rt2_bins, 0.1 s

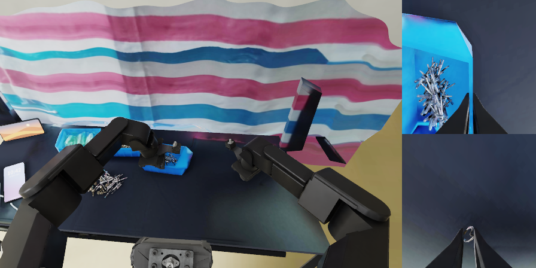R 498 -179 31, 5 5 -100, 68 -73 0, 12. L 509 107 48, -4 -33 -94, -100 6 2, 3. Camera 4 -29 883, 62 1 -79, 5 -100 3

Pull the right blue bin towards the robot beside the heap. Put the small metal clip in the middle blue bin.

0 118 133 128 128 128 152 255 116 128 128 127 130 131 255
